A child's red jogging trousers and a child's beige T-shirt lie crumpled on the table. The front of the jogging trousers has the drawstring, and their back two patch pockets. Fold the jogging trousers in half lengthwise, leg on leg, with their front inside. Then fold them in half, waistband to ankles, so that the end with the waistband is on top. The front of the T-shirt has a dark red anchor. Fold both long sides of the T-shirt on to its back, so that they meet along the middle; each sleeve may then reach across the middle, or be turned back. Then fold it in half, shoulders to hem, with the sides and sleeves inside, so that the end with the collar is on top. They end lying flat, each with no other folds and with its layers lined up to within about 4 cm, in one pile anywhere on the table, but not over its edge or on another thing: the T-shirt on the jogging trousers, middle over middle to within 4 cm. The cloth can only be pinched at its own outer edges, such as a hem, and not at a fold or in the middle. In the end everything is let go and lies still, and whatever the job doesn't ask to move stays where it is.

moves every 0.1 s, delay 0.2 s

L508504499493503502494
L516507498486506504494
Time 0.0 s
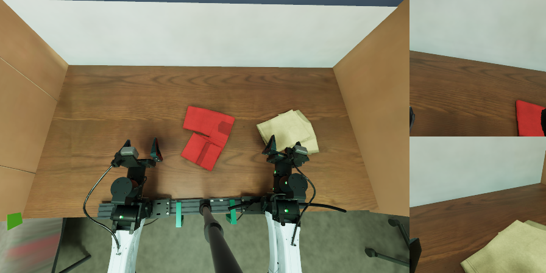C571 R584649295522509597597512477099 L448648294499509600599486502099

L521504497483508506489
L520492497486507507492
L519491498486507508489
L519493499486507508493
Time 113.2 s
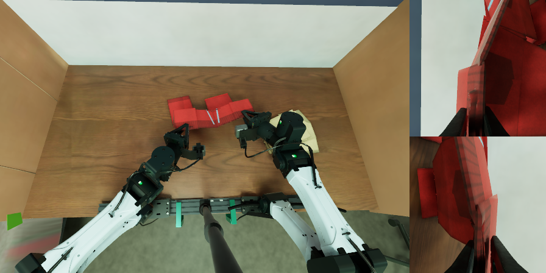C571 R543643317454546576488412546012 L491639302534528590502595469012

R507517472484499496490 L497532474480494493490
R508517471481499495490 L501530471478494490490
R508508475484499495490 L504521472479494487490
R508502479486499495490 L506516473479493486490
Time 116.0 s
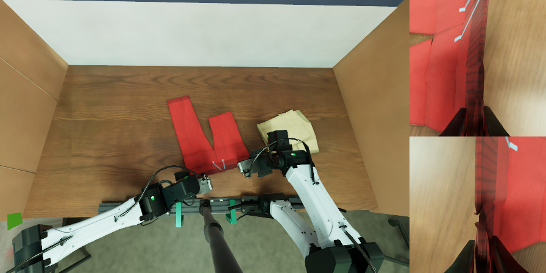C571 R554678276470595510474482595012 L500675262544580540524532408012

R501501497 L494510497
R501500498 L496505498
L498503499
hold
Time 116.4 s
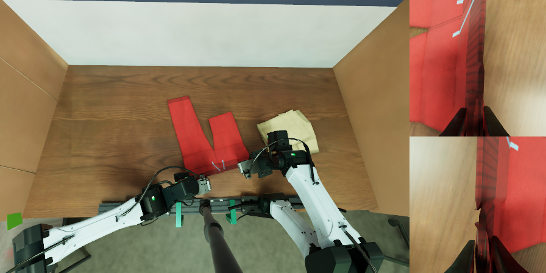C571 R554679275471595509474483595012 L499678261543582539524531408012

hold
hold
R500500500500500500521 L500500500500500500522
R500500500500500500521 L500500500500500500522
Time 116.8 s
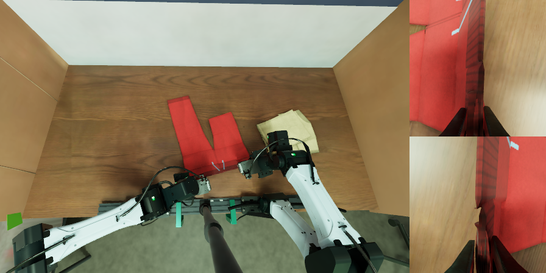C571 R554679275471595508474484595012 L499679261542582538524531408012

R500500500500500500516 L500500500500500500516
hold
hold
hold
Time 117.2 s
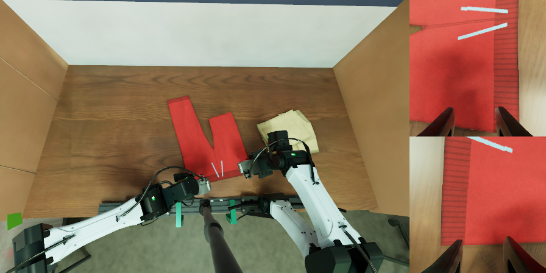C571 R554679275471595508474484595031 L499679261542582538524531408032

hold
hold
hold
hold
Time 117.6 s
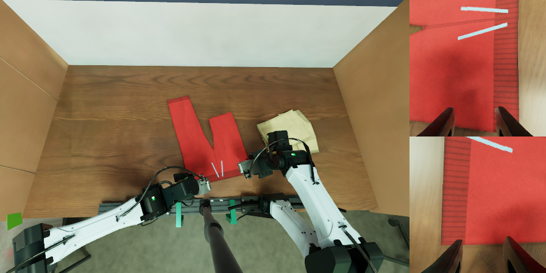C571 R554679275471595508474484595032 L499679261542582538524531408032

R502490502500507499500 L504490508496494498500
R503481504499514498500 L508480517493487496500
R504479509500520497500 L515474527491481494500
R504479516503523497500 L523471534490479490500
R503485514502524497500 L523478536489478490500
R503488512501524496500 L524484537489478490500
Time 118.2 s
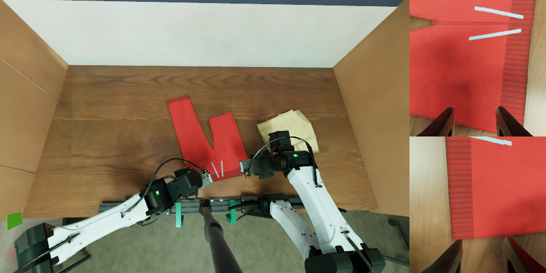C571 R556676274474596508487488598032 L500676266537585538536524410032

R503489512501525496500 L526484539490478490500
R503490513502526496500 L526484540490477490500
R503490513502526496500 L526485541490477489500
R503490514502526496500 L526485541490477489500
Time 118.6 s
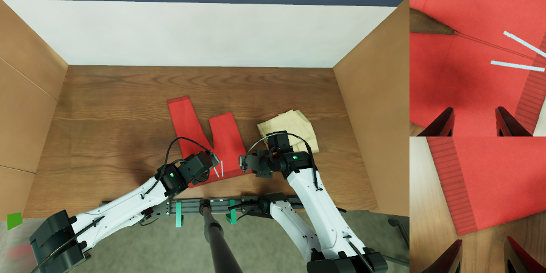C571 R557676274481598510509492599032 L506674276532588535557512418032

R503491515503526496500 L525486542490477490500
R503491516504526496500 L525486542489477490500
R503492516503526496500 L523488541489476490500
R503493516503526496500 L523489541489476490500
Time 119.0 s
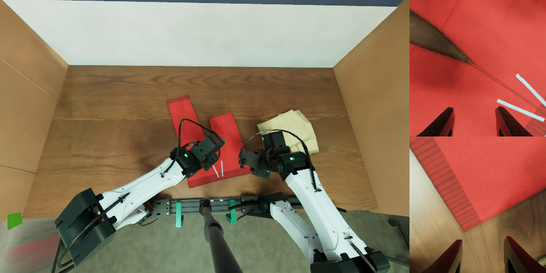C571 R558676275489599511532493594032 L514673288530589533575499433032

R502494516503526497500 L523493541489476491500
R502494516504526497500 L524495541489476491500
R501496516504526497500 L524500541490476491500
R501498516504525496500 L524503541490476491500
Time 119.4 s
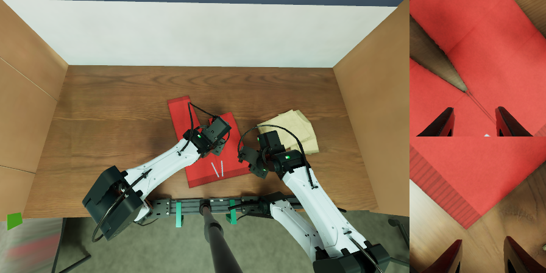C571 R560677276496599510554494584032 L521672300528591529588488454032

R500496515504519497500 L517502531493482493500
R500498514504518497500 L517505530492482493500
R499500515505519497500 L519507533492481493500
R498499514505516498500 L517505530494484494500
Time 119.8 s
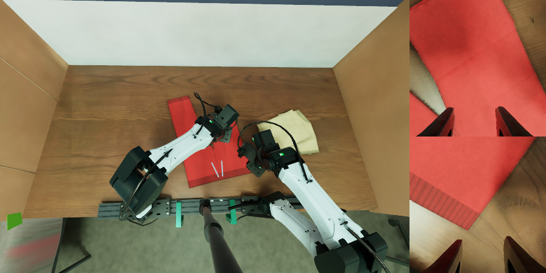C571 R561679276503600508571492570032 L528676310528593526594479475032

R499501512504517498500 L516509530492483495500
R499503511503518497500 L518509533492482494500
R499503510503515497500 L517506532494484494500
R499503509503516497500 L514509529493484494500
